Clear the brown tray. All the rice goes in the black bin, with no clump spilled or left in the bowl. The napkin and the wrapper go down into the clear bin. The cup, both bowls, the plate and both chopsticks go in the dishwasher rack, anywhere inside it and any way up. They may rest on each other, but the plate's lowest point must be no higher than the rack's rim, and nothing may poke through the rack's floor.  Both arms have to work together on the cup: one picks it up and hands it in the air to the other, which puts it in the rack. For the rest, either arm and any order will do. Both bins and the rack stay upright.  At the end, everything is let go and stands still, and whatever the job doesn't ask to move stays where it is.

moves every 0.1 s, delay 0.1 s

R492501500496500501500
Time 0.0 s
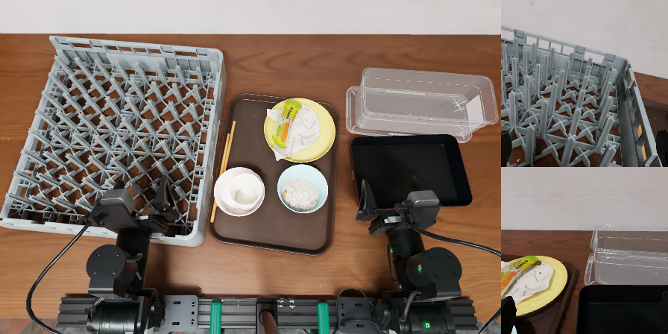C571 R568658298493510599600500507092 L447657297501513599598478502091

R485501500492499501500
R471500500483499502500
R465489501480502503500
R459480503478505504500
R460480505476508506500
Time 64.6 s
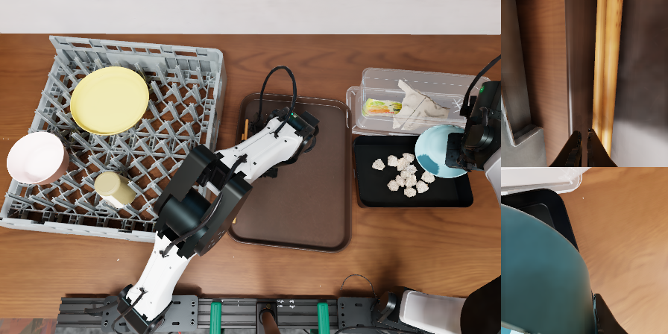C571 R619664312549585519586457474006 L493695318450585513585552493003

R501481515493502522495 L494511505498501506500
R501483515496501518495 L496508505499501505500
R500487511500501512495 L497506505500501504500
R500490508503501507495 L497506505500501504500
R499491505504501504495 L497506504500501504500
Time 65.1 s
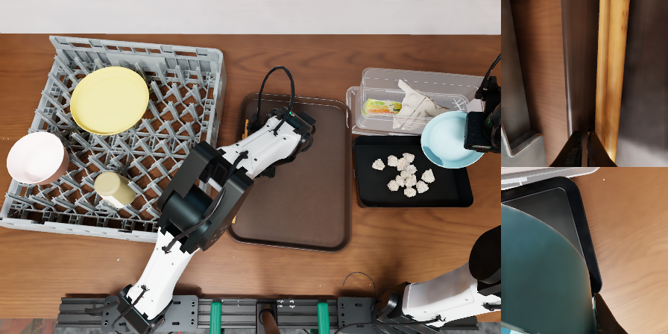C571 R619660315529596505593473477006 L491697318448585511584553491003

R500492503503501503495 L497506504501500504500
R501492503503501503495 L497506504501500504500
R501491503503501502495 L497506504501500504500
R502491502503501502495 L497506504500500504500
R502491502503501502495 L497506504500501504500
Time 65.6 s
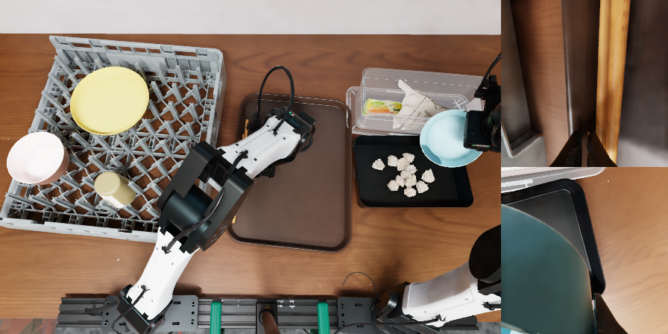C571 R619660316527596506594475477006 L491697318448585511584553491003

R502491502502501502495 L498506504501501504500
R501491501502501502495 L498506504501500504500
R502491502503501502495 L498506504501500504500
R502492502503501502495 L498506504501500504500
R502492501502501502495 L498506504501501504500
R502492501502501502495 L498506504501501504500
R502492501502501502495 L498506504500501504500
R502492501502501502495 L498506504500500504500
R502492502502501502495 L498506504501500504500
R502492502503501502495 L498506504501500504500
R502492502503501502495 L497507503500501504500
R502492501502501502495 L497507503500500504500
R501492501502501502495 L497507503500500504500
R502492501502501502495 L497507503501500504500
R502492501502501502495 L497507503500501504500
R502492501502501502495 L497507503500501504500
R502492502502501502495 L497507503500500504500
R502492502502501502495 L494507503501500504500
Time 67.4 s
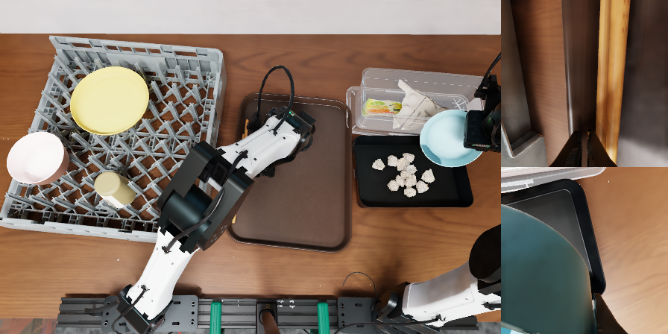C571 R619660316527596506594475477006 L491697318448585511584553491003

R502493502503501501495 L491507503501500504500
R501495501 L488507503500500504500
R501495501 L485506501500501505500
R501495501 L483506501500501505500
R501495501 L482505500500500505500
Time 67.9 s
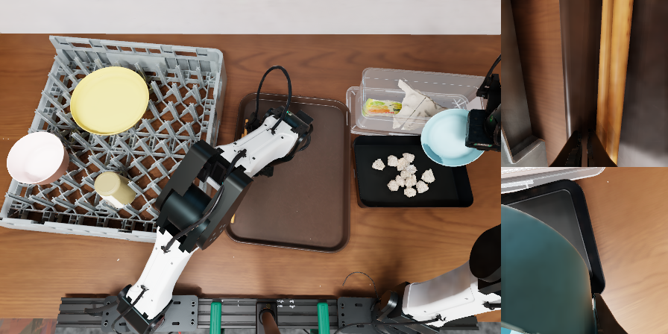C571 R619659316527596506594475476006 L490698319448585512584553491003

R501495501 L481504500499500505500
R501495501 L481504500499500504500
R501495501 L481504500500500504500
R500496501 L482504500500500504500
R500497500 L483504499499500504500
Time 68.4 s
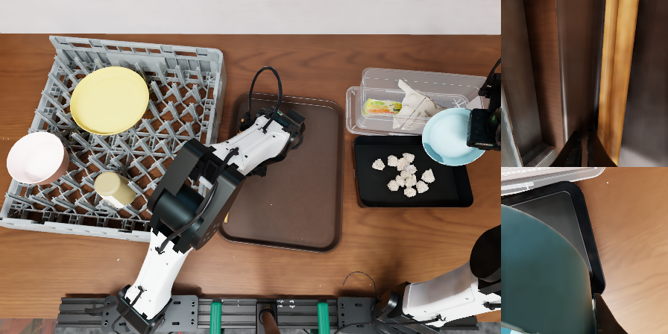C571 R619659316526596507594477476006 L486698319448585512584553491003

R500498500 L483504499499500504500
R500498500 L486504499499500504500
R500498500 L488504499500500504500
R500498499 L491504499500500504500
R500498499 L491503499500500504500
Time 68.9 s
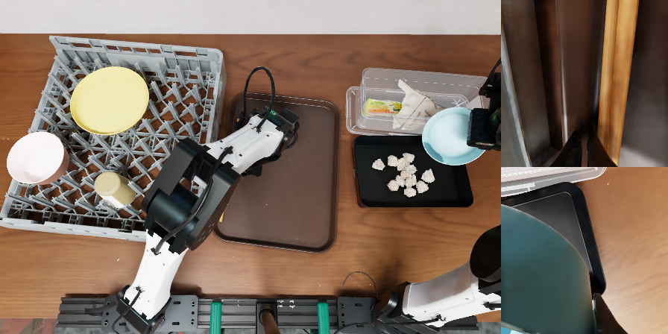C571 R619659316525596507594477476006 L484698319448585512584553491003

R500498500 L491504499500500504500
R500498500 L491504499500500504500
R500498499 L491504499499500504500
R500498499 L491504499499500504500
R500498500 L492503499500500504500
R500498499 L492504499500500504500
R500498499 L491504499500499504500
R500498500 L491504499500499504500
R500498500 L492504499500500504500
R500498500 L492504499500500504500
L491504499500500504500
L491503499500499504500
L492504499500499504500
L492503499500499504500
L492504499500500504500
L492504499500500504500
L492504499500500504500
L492503499500500504500
L492503499500499504500
L492504499500499504500
L492504499500500504500
L496502500500500503500
L499499500499501503500
L502499500500501501500
L506499501500501500500
L508499500500501499500
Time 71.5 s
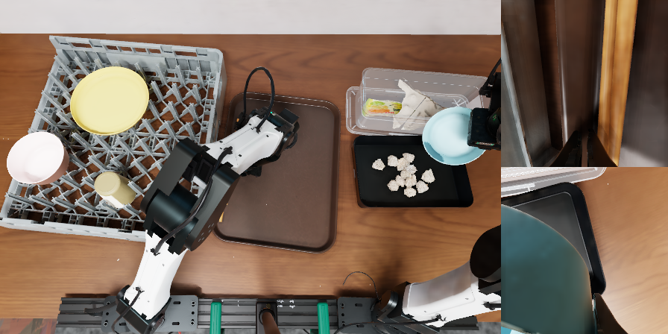C571 R619658316526596507594477476006 L484698319448585512584553490003

L511499500500500497500
L513499501500500497500
L514498501500500496500
L515498501500501496500
L516498500500501496500
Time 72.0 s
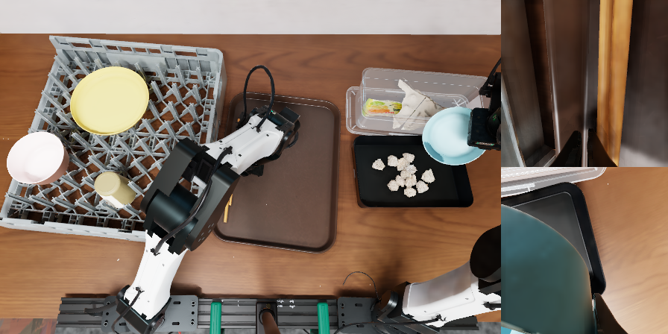C571 R619658316526596507594477476006 L485698319451587510586550490003

L515489501500501493500
L513480501500501490500
L512467502502501482507
L511457502504502476507
L507462499506502472525
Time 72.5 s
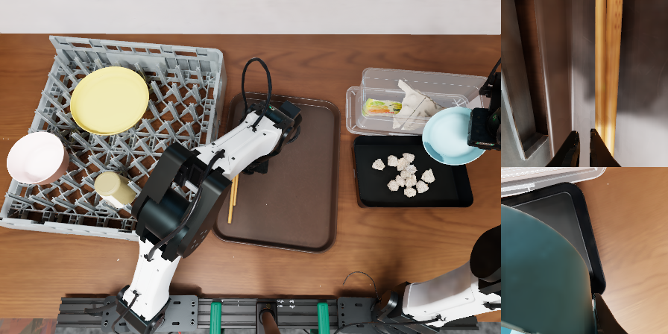C571 R619658316526596507594477476006 L490692319464593511592537490008

L507473494506504470522
L507485489504505474523
L508491488502505478514
L507497490499504487507
L505501492497503493500
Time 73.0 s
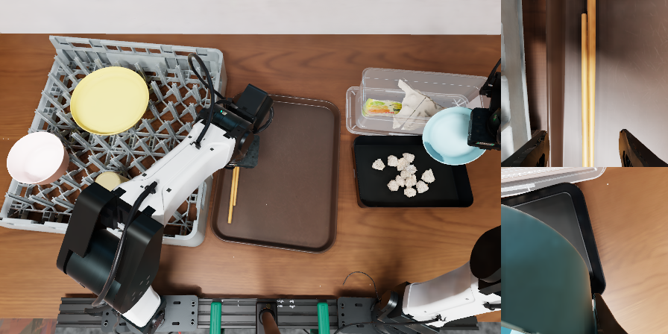C571 R619658316526596508594477475006 L491680319500597524600503490044

L504504495498502497500
L501504497
L500502498
hold
hold
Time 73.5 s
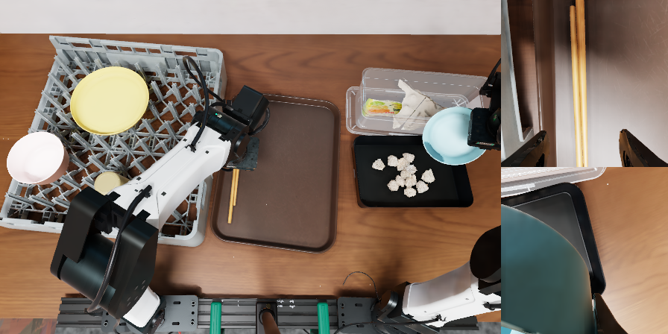C571 R619658316526596508594477475006 L492681318504597523599499488044

L500510500498499501500
L499518500496499502500
L499530500494498503493
L498542500491498504493
L497545498490498505500
L497540498490498505500
L498535499491499504500
